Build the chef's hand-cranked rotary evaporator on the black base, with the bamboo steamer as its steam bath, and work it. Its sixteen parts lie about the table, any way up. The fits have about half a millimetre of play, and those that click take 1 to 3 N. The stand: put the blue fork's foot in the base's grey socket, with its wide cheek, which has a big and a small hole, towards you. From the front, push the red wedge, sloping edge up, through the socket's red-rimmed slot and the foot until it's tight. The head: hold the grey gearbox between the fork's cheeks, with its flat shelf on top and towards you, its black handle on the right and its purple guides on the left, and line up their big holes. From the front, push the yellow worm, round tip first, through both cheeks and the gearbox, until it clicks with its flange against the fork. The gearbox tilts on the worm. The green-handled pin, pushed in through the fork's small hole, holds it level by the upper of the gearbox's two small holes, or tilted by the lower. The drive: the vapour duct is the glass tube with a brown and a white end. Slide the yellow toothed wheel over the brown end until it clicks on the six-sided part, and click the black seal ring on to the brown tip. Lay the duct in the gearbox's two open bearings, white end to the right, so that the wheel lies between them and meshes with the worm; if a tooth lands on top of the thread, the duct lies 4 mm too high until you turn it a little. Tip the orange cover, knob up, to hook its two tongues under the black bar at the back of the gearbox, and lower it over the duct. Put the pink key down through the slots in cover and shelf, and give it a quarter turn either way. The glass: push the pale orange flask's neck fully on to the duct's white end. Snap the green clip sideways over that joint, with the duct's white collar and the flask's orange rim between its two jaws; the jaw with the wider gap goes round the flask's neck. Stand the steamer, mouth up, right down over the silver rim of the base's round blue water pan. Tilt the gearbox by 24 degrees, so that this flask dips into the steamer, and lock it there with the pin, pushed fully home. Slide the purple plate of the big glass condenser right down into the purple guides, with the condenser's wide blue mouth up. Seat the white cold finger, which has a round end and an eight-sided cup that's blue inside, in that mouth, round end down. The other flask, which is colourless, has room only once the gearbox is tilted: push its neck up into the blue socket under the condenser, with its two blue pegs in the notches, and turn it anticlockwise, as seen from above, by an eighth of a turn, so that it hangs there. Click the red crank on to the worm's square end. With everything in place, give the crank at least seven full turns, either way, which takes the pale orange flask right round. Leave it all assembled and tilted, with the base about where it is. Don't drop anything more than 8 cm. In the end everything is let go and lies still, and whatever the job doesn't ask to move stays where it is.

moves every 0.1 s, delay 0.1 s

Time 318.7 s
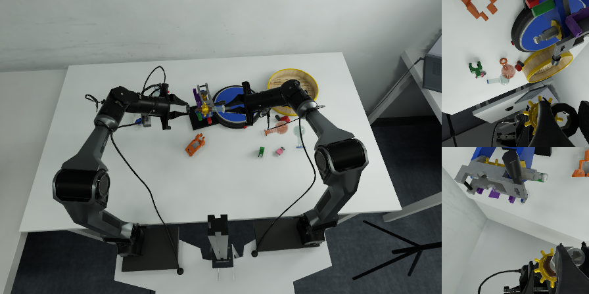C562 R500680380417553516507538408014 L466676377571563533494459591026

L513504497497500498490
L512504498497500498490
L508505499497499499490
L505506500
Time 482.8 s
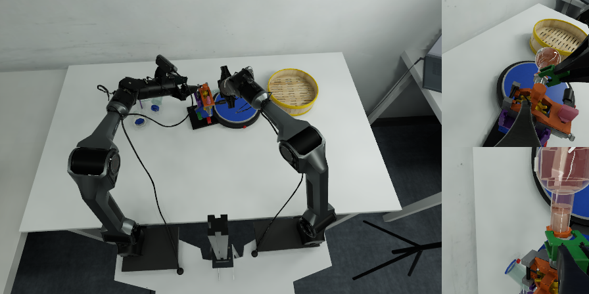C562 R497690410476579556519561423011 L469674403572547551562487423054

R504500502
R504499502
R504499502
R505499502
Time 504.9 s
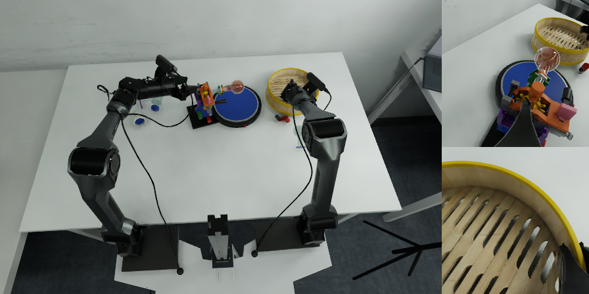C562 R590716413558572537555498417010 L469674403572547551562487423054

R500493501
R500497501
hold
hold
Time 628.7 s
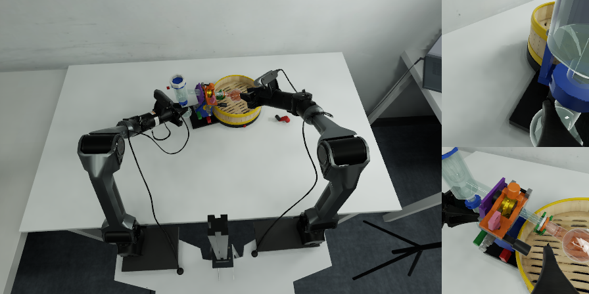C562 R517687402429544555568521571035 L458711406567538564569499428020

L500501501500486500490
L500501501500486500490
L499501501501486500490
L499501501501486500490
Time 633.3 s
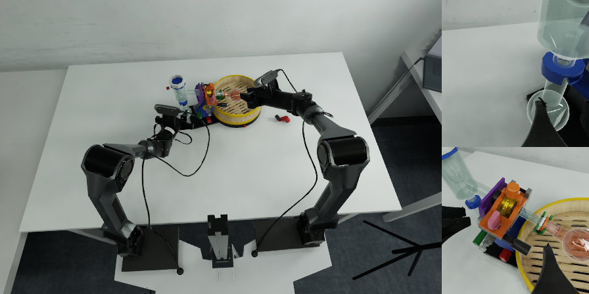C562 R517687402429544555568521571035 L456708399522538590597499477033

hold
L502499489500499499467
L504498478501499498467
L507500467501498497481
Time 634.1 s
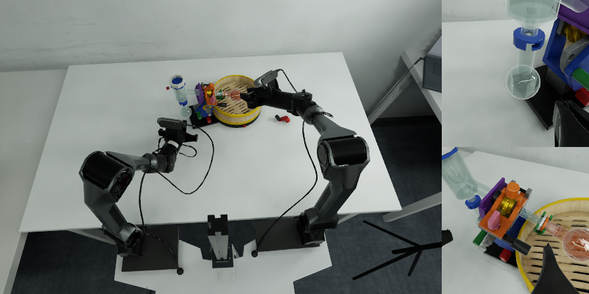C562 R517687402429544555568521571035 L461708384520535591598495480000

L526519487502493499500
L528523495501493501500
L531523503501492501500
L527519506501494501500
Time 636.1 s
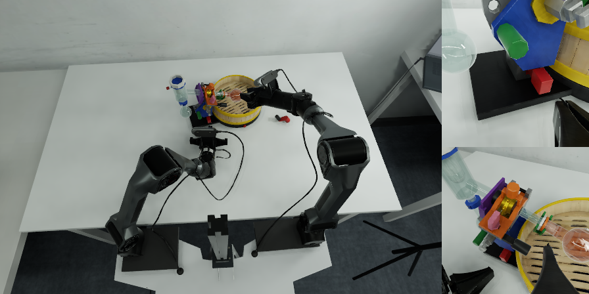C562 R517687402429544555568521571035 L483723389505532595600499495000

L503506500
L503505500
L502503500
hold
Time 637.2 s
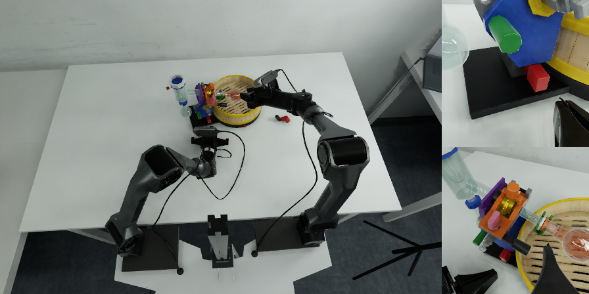C562 R517687402429544555568521571035 L484725390507533594600498494000

L495499514
L496500512
L497500511
L496500510
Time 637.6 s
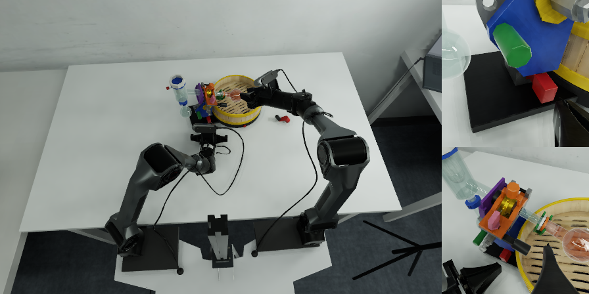C562 R517687402429544555568521571035 L484725393507534594600498494000

L495499510
L495499511
L495499509
L495498507501499501500
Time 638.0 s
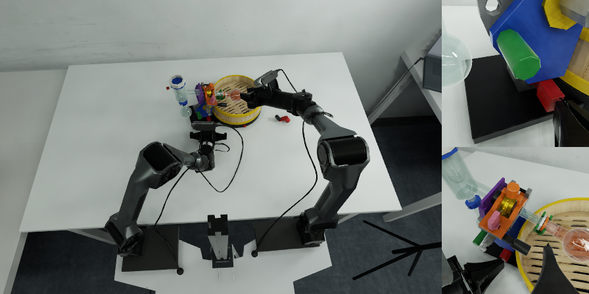C562 R517687402429544555568521571035 L483725396507534594600498494000

L495498504
L495498504
L495498504
L495499504
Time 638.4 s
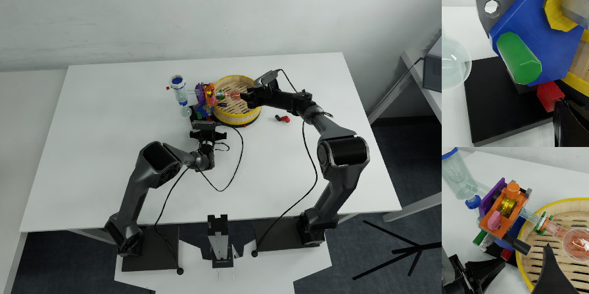C562 R517687402429544555568521571035 L483725396507534594600499493000

L495499504
L495498504
L496498503
L496499503
L496499503
L496499503
L496499502
L497499502
L497499502
L497499502
L497499502
L497499502
L498499502
L498499501
L498499501
L497499502
L498499502
L498499501
L498499501
L500500495500499499516
L504500488500500499516
L505500482500500500512
L504500478
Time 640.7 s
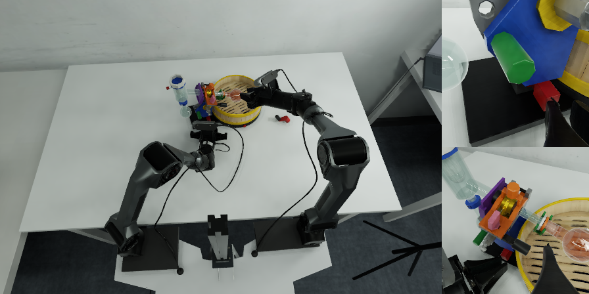C562 R517687402429544555568521571035 L482725396506533594600499494015

L508501475
L514501474498503499500
L517501475498504499500
L517501477498504499500
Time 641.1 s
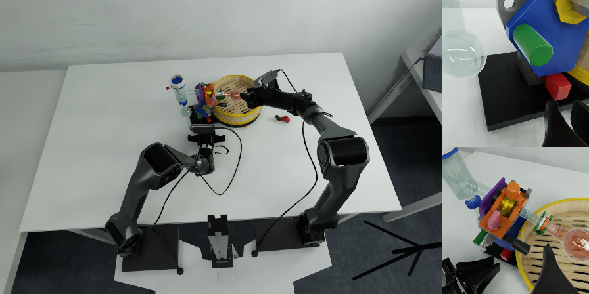C562 R517687402429544555568521571035 L481725392502532595600499498015

L516501478499504500500
L515501477499505500500
L515501477499505500500
L515501480498504499500
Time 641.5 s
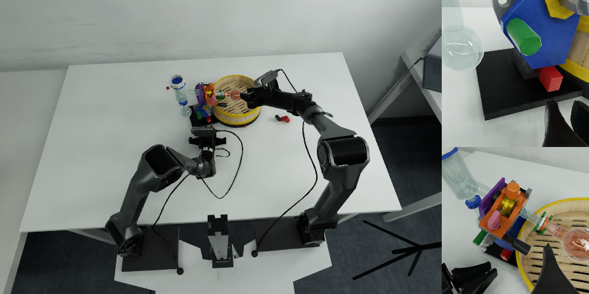C562 R517687402429544555568521571035 L482725389502532595600500498015

L514501484498504499500
L513501485498504499500
L513501486498504499500
L513501486498505499500
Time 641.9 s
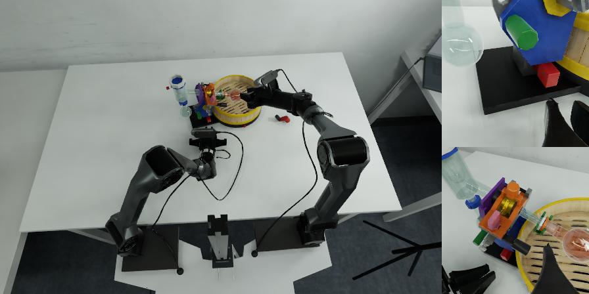C562 R517687402429544555568521571035 L482725389502532595600499498015

L513501486498505500500
L511501489499504500500
L508502493499503500500
L504502496
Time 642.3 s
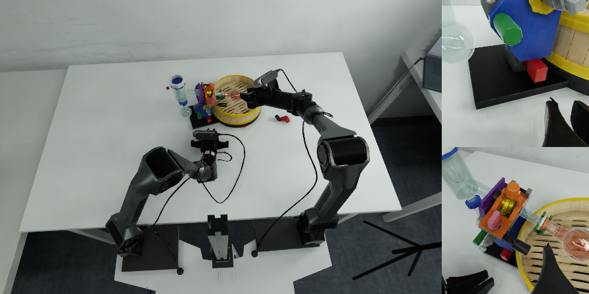C562 R517687402429544555568521571035 L484725386505532594600499495015

L502502498
hold
hold
hold
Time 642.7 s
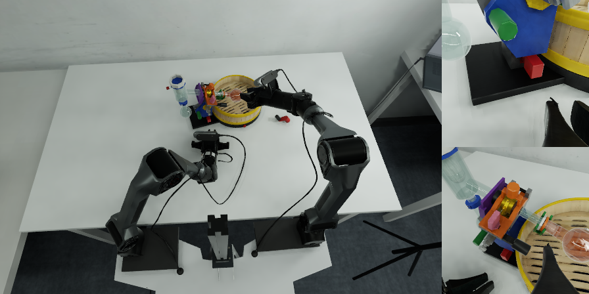C562 R517687402429544555568521571035 L485725385506533594600499494015

hold
R502500500496502502500
R504500501493503504500
R509500502487506507500
R512501502484507508500
R515503501481509508500
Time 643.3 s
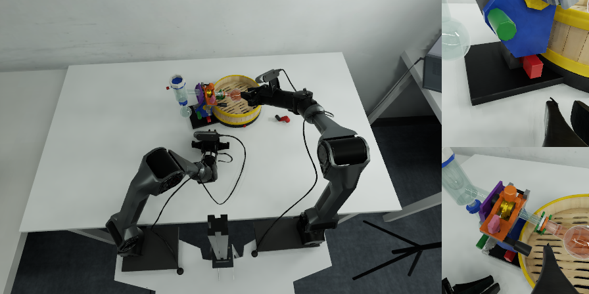C562 R518686403429546554570533564035 L485725385506533594600499494015

R516504501480510508500
R517505501479511508500
R519505501479511508500
R520505501480512507500
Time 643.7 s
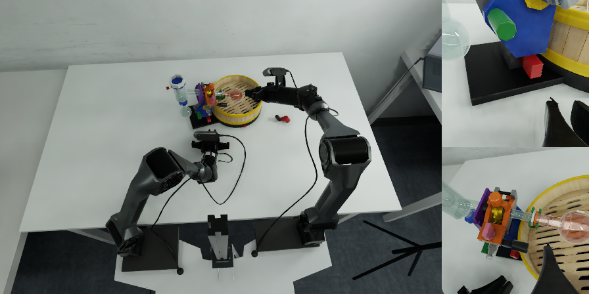C562 R523687404431552551572552545035 L485725385506533594600499494015

R520505501480512506500
R521506501480513506500
R521507500480514506500
R523507500481515505500
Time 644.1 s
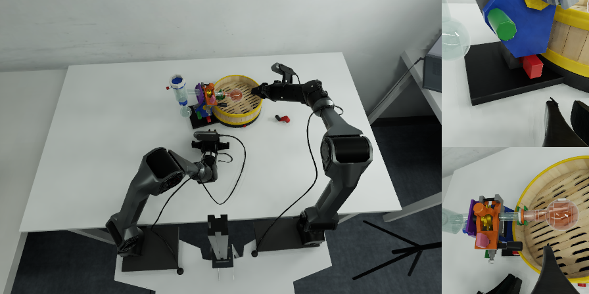C562 R528687404434557549573563525035 L485725385506533594600499494015

R523507500481515504500
R524507501482516504500
R525507501482516504500
R526507500483517504500
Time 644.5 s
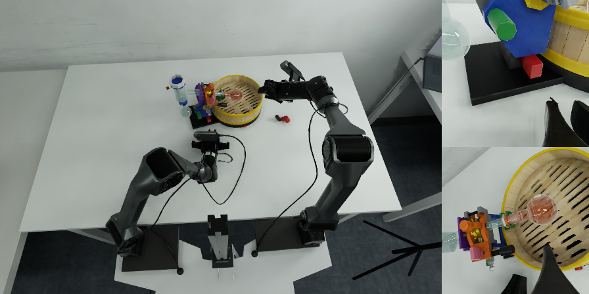C562 R534689405439564547572569499035 L485725385506533594600499494015

R527506500483518503500
R527506500483518503500
R527506500484518503500
R528506499484519502500
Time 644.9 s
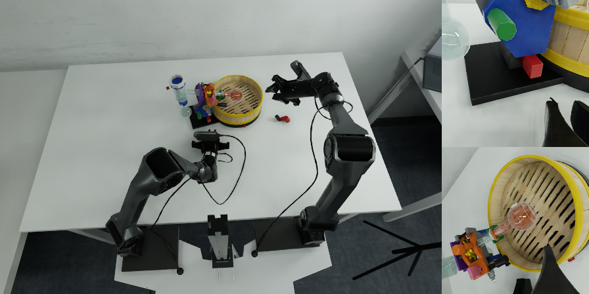C562 R543690405446571545565569469035 L485725385506533594600499494015

R529506499485520502500
R530506499486520502500
R530506499486521502500
R530505499487521501500
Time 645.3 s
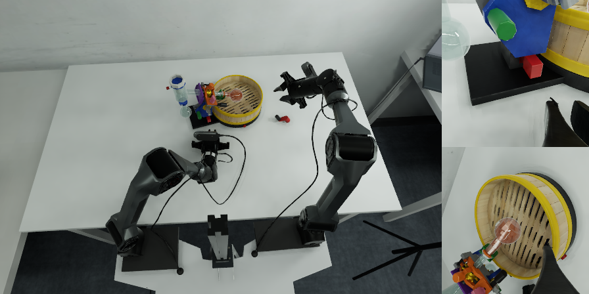C562 R551692405454578543554563445035 L485725385506533594600499494015

R531505499487521501500
R531504498488521501500
R531504498488522501500
R531504497489522501500
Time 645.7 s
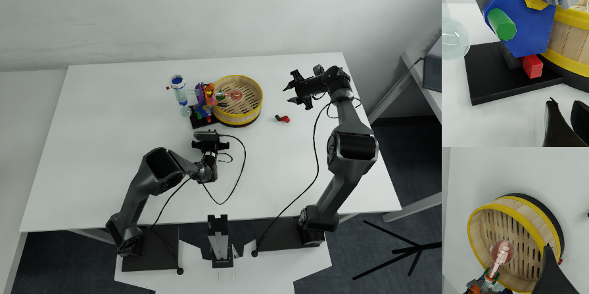C562 R560692404462583541538555425035 L485725385506533594600499494015

R531504497489523500500
R523510497488521501500
R515516498486519501500
R507524498484517502500
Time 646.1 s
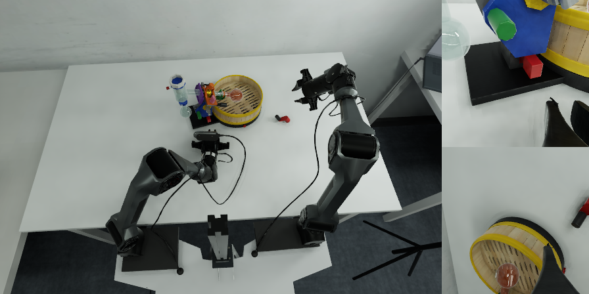C562 R566694404470587539521546413035 L485725385506533594600499494015

R502528497483516502500
R499530497483515501500
R498529497483515500500
R498527496484515499500
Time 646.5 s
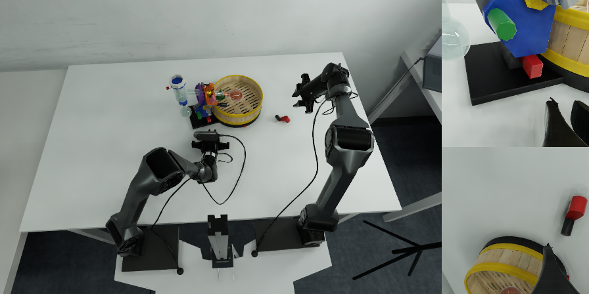C562 R567704404475593526501527404035 L485725385506533594600499494015

R499525495485514499500
R500523495487513498500
R500520496489511498500
R501514497492508498500
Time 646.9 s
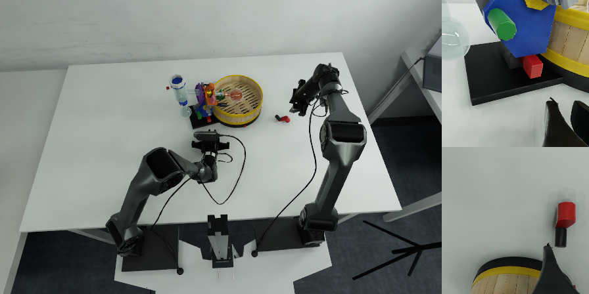C562 R566711402479597514487512401035 L485725385506533594600499494015

R501511498493507498500
R501510498494506497500
R501510498494506497500
R501508498496505498500
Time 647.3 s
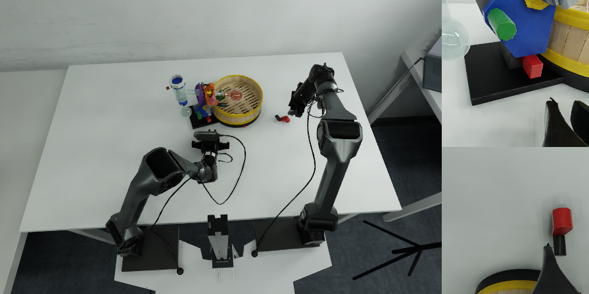C562 R565714402481598510481506402035 L485725385506533594600499494015

R502508497496505498500
R502509497495505497500
R501510497495505497500
R501507498496503498500
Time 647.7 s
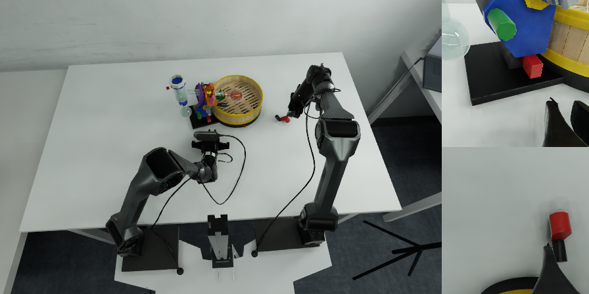C562 R565716401483598506476502403035 L485725385506533594600499494015

R502504499
R503502499
R503501499
R503501499
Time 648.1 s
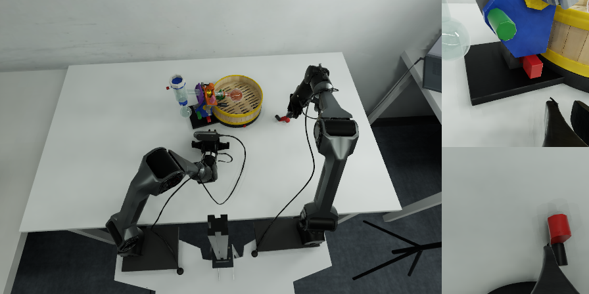C562 R565718401483598504474500403035 L485725385506533594600499494015

R502501499
hold
hold
hold
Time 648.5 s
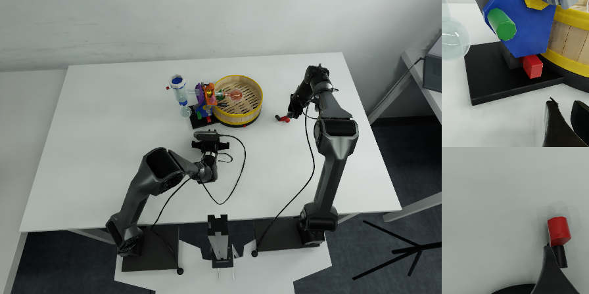C562 R565718401484599504474500403035 L485725385506533594600499494015

hold
R499510500
R498518501
R497522501
R497522502
R497518503
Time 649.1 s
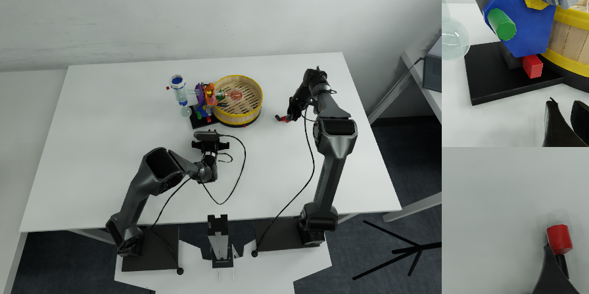C562 R565723400484599502474498403035 L485725385506533594600499494015

R497514503
R497512502
R497511502
R497508502
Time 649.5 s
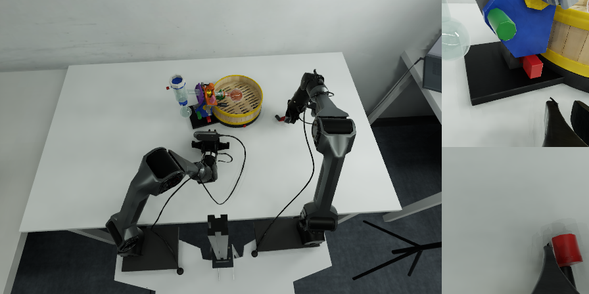C562 R565727400485599503474498404035 L485725385506533594600499494015

R497508502
R497509501
R498508501
R498506501
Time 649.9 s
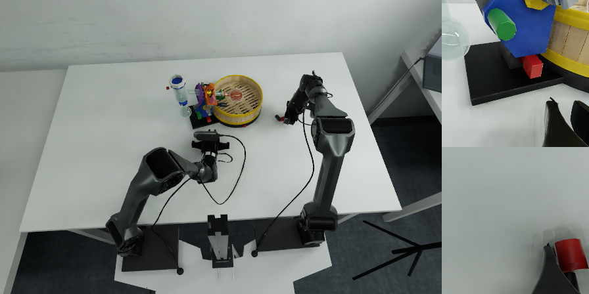C562 R564729401485599503474498404035 L485725385506533594600499494015

R498504501
R498502501
R498502501
R498502501
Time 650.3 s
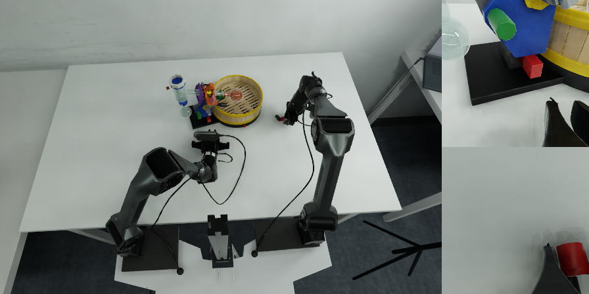C562 R564730401485599503474499404035 L485725385506533594600499494015

hold
hold
hold
hold
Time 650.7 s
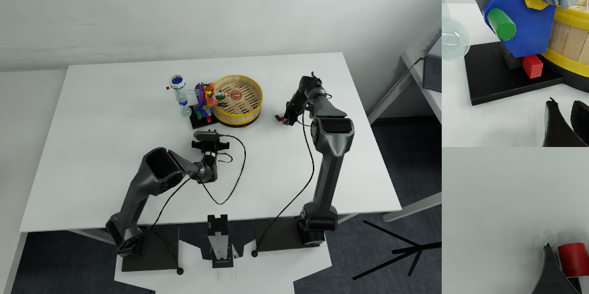C562 R564730401485599503474499403035 L485725385506533594600499494015

hold
R500500500500500500473
R500500500500500500473
R500500500500500500486
R500500500500500500488
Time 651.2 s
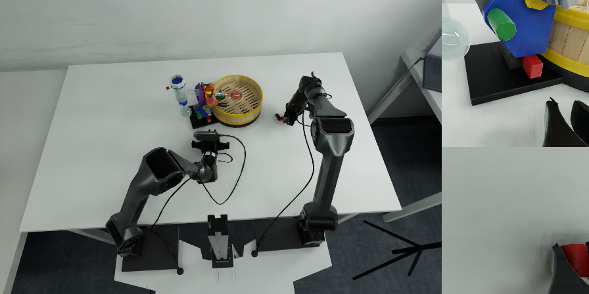C562 R564730401485599503474499403021 L485725385506533594600499494015

R500499500500500500489
R500499500500500500489
R501496499
R501491499
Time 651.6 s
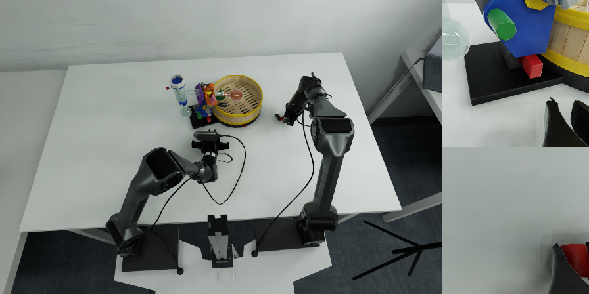C562 R564730401485599503474499403020 L485725385506533594600499494015

R501482499
R501473500
R501474501
R501480501
R501488500
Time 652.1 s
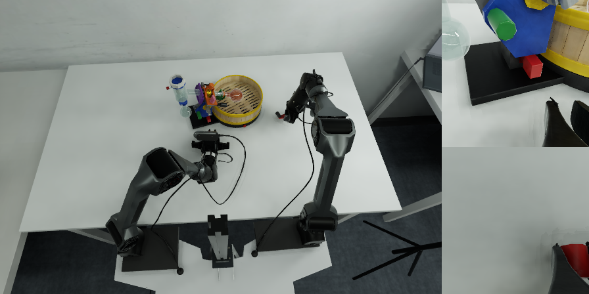C562 R564726401484599503475499403020 L485725385506533594600499494015

R501491500
R502491500
R502492500
R501493501
